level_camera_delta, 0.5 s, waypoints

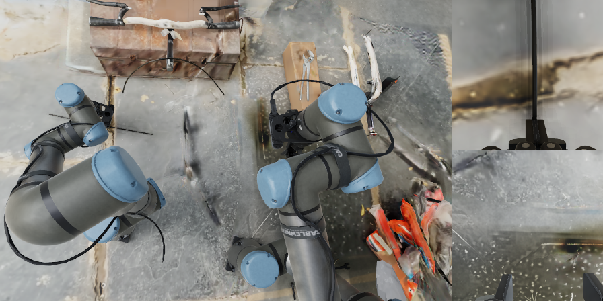R 282 703 176, 0 100 0, -10 -1 99, 60. L -350 1101 326, 0 100 0, -16 0 -99, 3. Camera 1131, 16 97 20, 99 -16 0

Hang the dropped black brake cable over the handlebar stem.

R500500500500500500499 L499491501500500500497
